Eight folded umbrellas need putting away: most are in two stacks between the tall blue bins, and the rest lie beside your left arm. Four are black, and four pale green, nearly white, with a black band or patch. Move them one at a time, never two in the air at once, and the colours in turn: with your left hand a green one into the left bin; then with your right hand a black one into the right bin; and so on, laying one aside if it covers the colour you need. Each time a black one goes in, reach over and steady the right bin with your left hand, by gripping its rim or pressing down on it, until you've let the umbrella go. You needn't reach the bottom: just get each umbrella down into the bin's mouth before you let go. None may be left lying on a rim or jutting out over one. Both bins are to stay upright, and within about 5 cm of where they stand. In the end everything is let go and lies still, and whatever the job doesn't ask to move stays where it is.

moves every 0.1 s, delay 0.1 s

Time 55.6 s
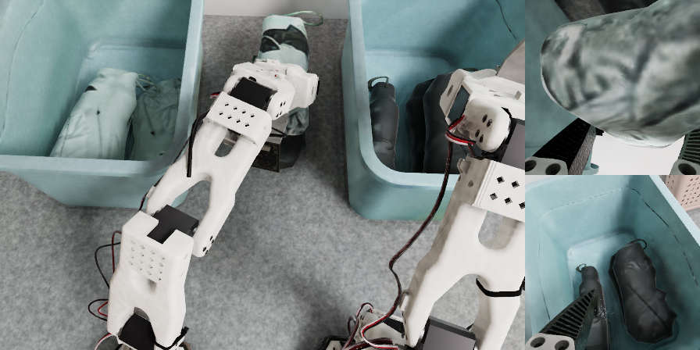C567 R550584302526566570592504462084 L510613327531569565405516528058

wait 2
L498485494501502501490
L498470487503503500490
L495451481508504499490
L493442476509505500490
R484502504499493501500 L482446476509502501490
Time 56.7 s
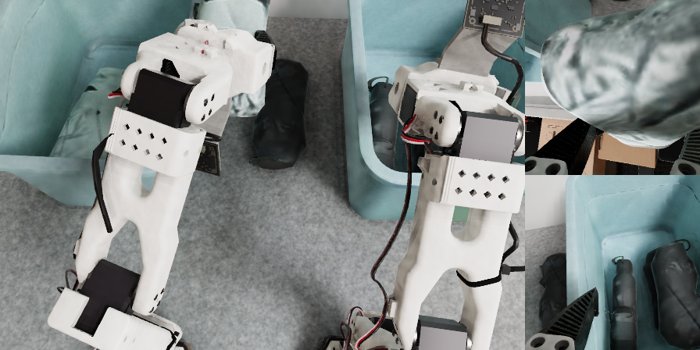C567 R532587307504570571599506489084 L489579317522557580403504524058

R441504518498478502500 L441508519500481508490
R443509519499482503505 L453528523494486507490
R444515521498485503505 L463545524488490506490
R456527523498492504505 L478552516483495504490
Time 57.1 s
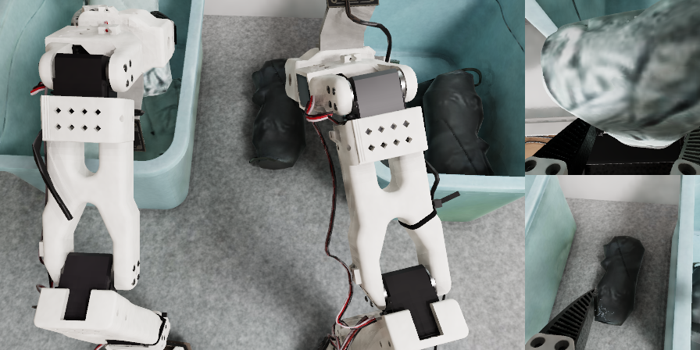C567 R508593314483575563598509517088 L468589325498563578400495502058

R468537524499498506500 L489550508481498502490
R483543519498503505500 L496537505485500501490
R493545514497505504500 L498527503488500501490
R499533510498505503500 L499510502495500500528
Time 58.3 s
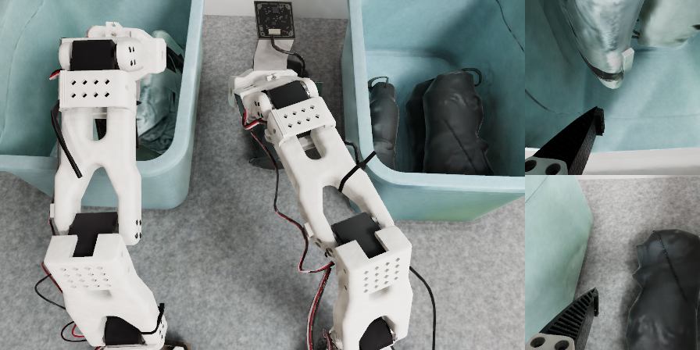C567 R498615324478576562598518512090 L464602328496575565400494501085

L500505499
L500503499
L500503499
hold
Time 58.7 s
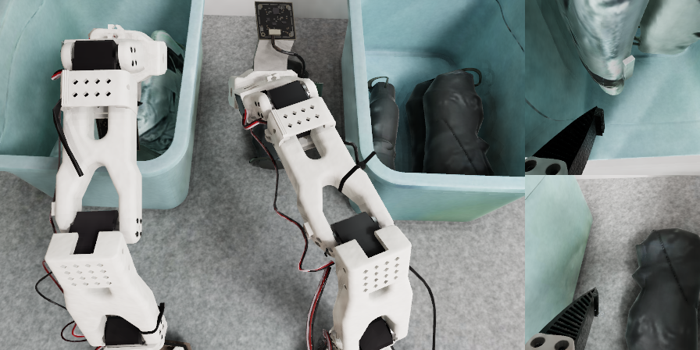C567 R498615324478576562598518512090 L464603327496577564400494501085

hold
R502514503496500497500 L499497498501511509500
R504529505491500495500 L499493496501522518500
R504534506491500495500 L498490494501530525500
R503533507493500496500 L498488492501536531500
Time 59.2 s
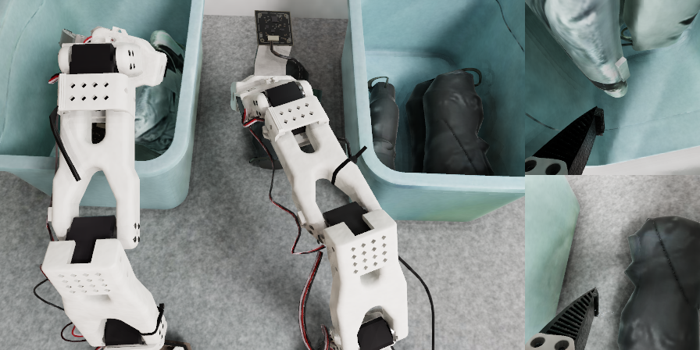C567 R499623326481581556598516509090 L464602326496577564406475524085

R502527505495499497500 L497488491501537533500
R500519504497499498500 L497488491501536533500
R503508502499500499492 L497488490501535533491
R507503499499501499492 L497488488501535534491
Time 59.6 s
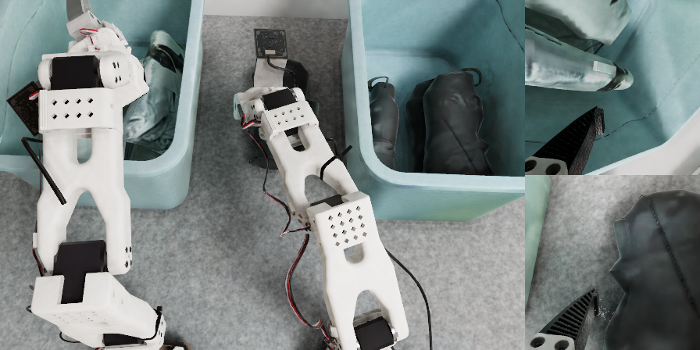C567 R500635328485585550599514506088 L461596322495574567465435568082

R506500500500500499460 L497489487500535535470
R501498500501499499460 L497489486499534535475
R500499500500499499467 L497488485499534536461
R499500499500498499473 L496489484498533537473
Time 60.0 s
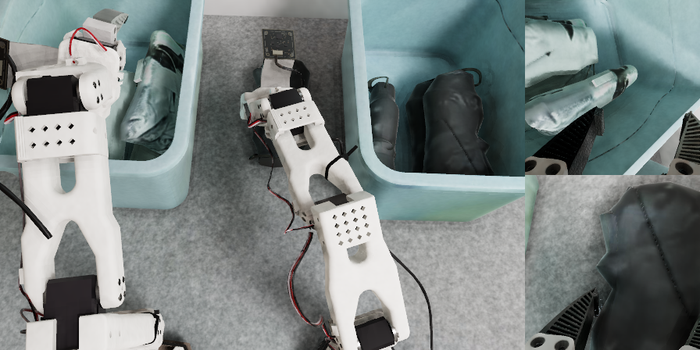C567 R502634328486585550599514504068 L460589318493570571542437566045

R498500499500498499473 L496490484497532536464
R498499499500498499474 L497489484497532537476
R500486499503499500490 L497490486497528533480
R499473498505499502490 L497491487497524529492
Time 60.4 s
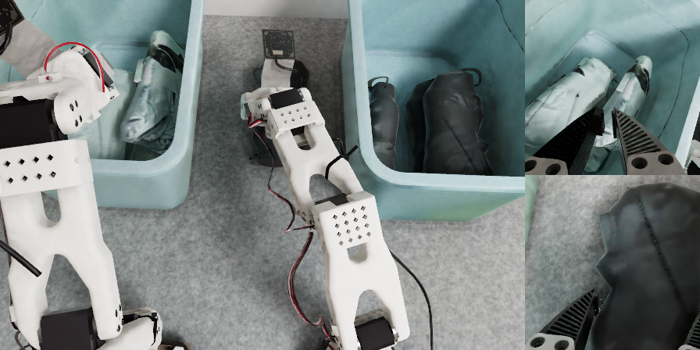C567 R503634327486586549599513505067 L459584312489569572591478535000

R499467498506500502490 L498493491499518522500
R497459502510500503490 L499494493499513516500
R497463505510500503490 L499496496499507508500
R497475504508500503490 L499498499
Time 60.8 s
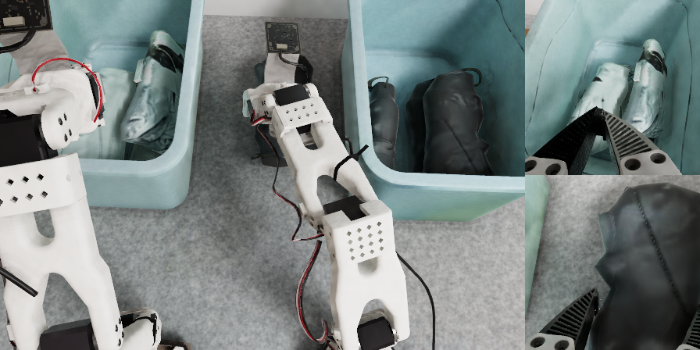C567 R503627325485584552599514506066 L459583309487569572599502516000

R498485503505500502490 L500498500
R498485503505500502490
R497485504505500502490 L500498500
R497484504506499502490
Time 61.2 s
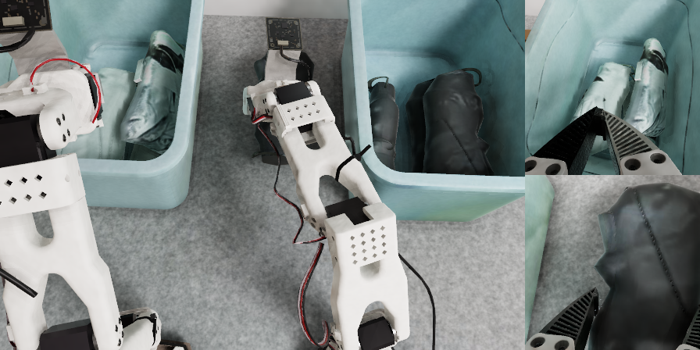C567 R503626325486585551599513506066 L459583309487569572599502515000

R497485504506500502490
R497485504505500502490
R498490503504499501490
R498493502
R499494502
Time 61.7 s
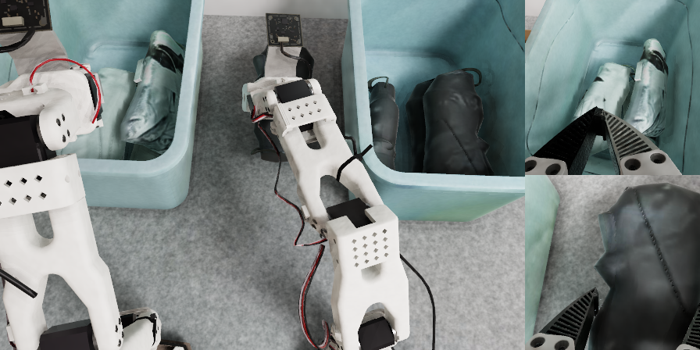C567 R503624326485583554599514506066 L459582309487568572599502515000

R499496502
R499498501
hold
hold
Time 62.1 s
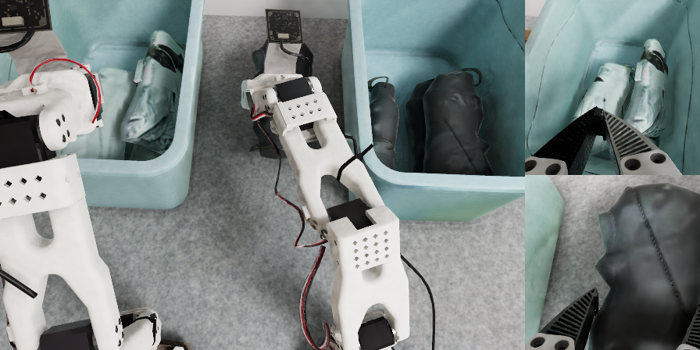C567 R502623326484582555599515507066 L459582309487568572599502515000

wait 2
R499485492501498500490
R499469484502496499490
R498452474504493498490
R499448468505491497490
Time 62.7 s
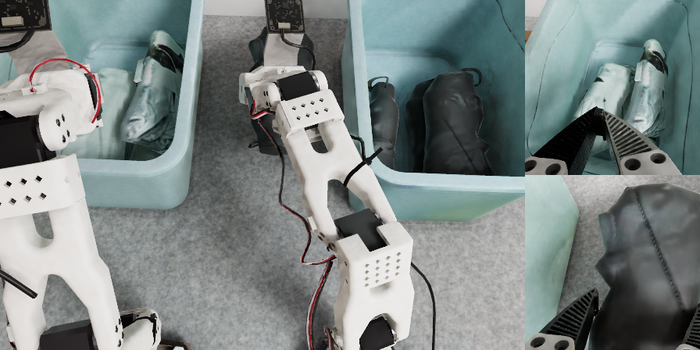C567 R502612322482579558598515511066 L459582309487568572599502515000

R504448467506491497490 L517499499503505498500
R508448468506492496490 L535500497504511495500
R525452473508496493490 L553503495504517491500
R539454479514499491490 L563503495504521489500
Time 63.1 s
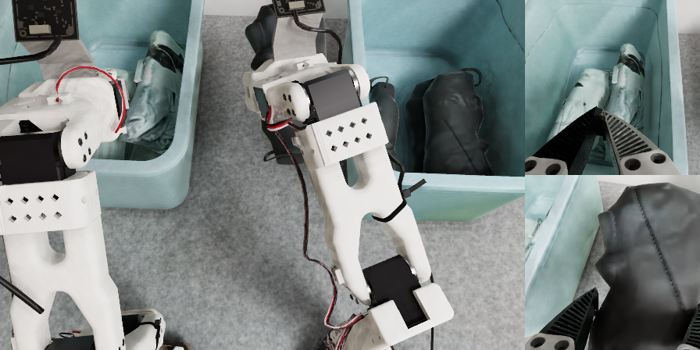C567 R505587307478574563596506527065 L472581307503563577600496500000

R556473493510508488490 L566503493503523488500
R565489506507514486490 L566503493501522487500
R562504511503515486490 L566503493500520487500
R555510513501512487490 L566505493498519487500
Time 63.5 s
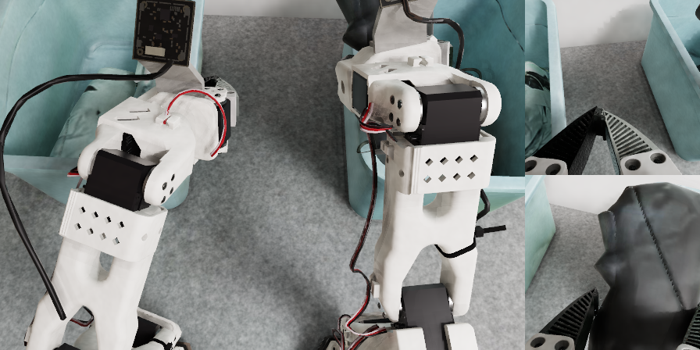C567 R531578308502566575598485510065 L501580305540554574592478466000

R535512509498507492490 L564509492496517488500
R518510506497504497490 L564510492497515488500
R508512505496501498490 L550519494497511491500
R508512506496501499490 L536529495497507494500
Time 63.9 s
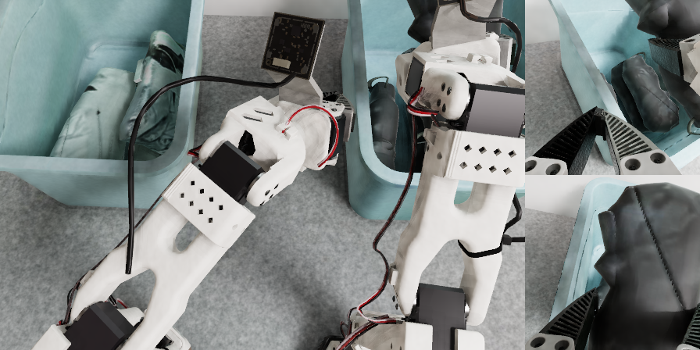C567 R540581310512565575597478504065 L527583303564546562577463448000

R510513504495502499490 L517531497497503498500
R509514505495502499490 L504531497497501502500
R517528509491504500490 L500521499
R526544513485506501490 L500517498497500501500
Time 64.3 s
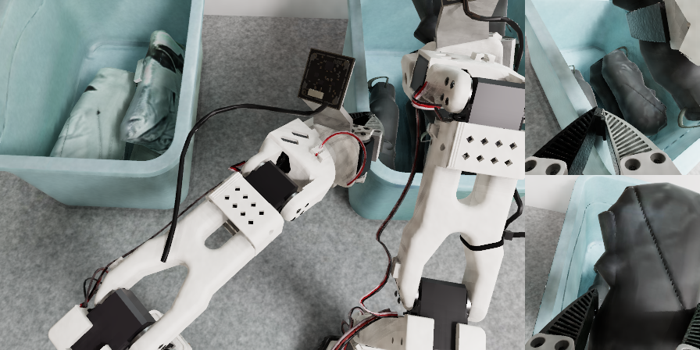C567 R544585312515568572597477502065 L531591303568542561574460445000

R515552510480506506490 L499515498496500502500
R500548506480505510490 L499514498496500503500
R493536503484504509490 L499514498495500503500
R493525502489503506490 L499514497495500504500
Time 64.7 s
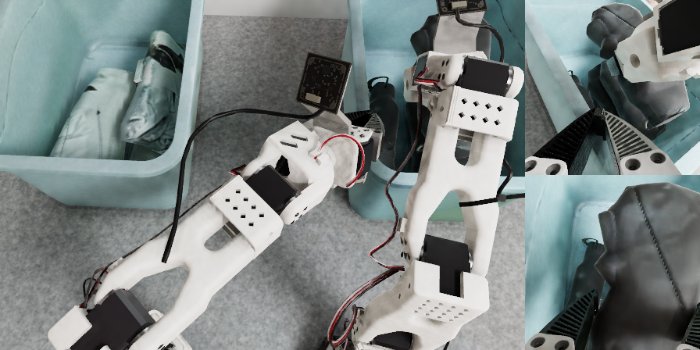C567 R547603314512586549599486499065 L532590303568540561573460445000

R496512501495501503490 L499513497495500503500
R499506500497500501490 L499514498495500503500
R500505499 L499512498496500503500
R500504499 L499511498497500503500
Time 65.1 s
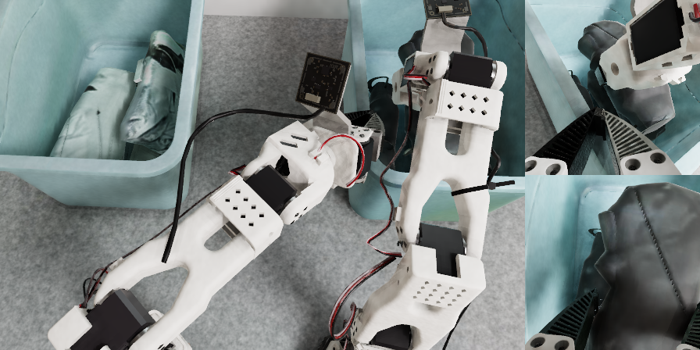C567 R546605315511587547599488498065 L532590303568540561573459445000

R500504499 L499509498497500503500
R501505499 L499508498497500502500
R500504499 L499508499498500502500
L500506499
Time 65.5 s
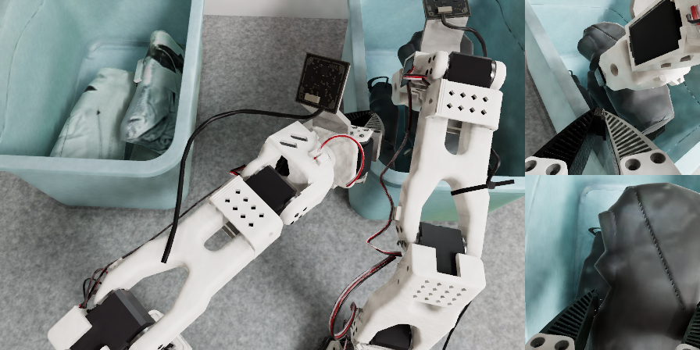C567 R546605315511588547599488499065 L532590303568539562573459445000

L499505499
L499505499
L500504499
L500504499
L499503499
R500500500500500500520 L500503499
R501499500500500500520 L500504499
